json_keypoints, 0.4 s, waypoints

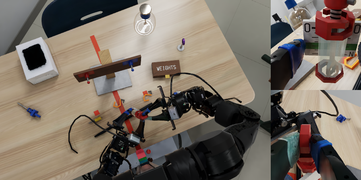R 182 -63 164, 4 100 -4, 92 -2 39, 8. L 213 -46 100, 63 -76 13, -65 -61 -46, 52. Camera 76 21 1105, 21 -9 -97, -39 -92 0
{"right": {"points": [177.7, -183.2, 169.0, 169.7, -63.2, 158.5, 195.1, -63.7, 169.2]}, "left": {"points": [137.6, 46.0, 84.5, 190.3, -67.6, 83.2, 236.6, -23.9, 115.9]}}

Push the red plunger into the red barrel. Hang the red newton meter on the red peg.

{"right": {"points": [181.5, -180.2, 154.2, 178.2, -60.1, 146.3, 196.6, -60.8, 154.3]}, "left": {"points": [137.7, 46.1, 84.4, 195.1, -63.0, 86.4, 231.8, -28.4, 112.5]}}
